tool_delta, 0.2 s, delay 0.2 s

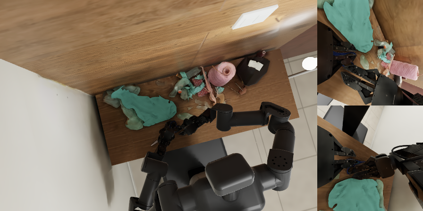R 122 1453 -67, -52 76 -38, -60 0 80, 13. L 76 1461 -23, 31 71 63, 90 -1 -44, 16. Camera 1496, 0 100 6, 100 0 0

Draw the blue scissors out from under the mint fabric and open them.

R503500435500499501546 L529468450522500479544
